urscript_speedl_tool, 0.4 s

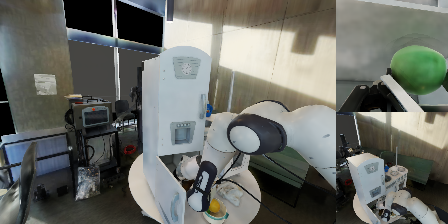R 27 603 720, -42 72 54, -81 -3 -59, 67. Camera 747, 1 24 97, 100 -3 0

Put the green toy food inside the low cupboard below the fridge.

speedl(in_tool([-0.020, 0.006, 0.069, -0.03, -0.04, -0.03]), a=5)
rq_move(177)
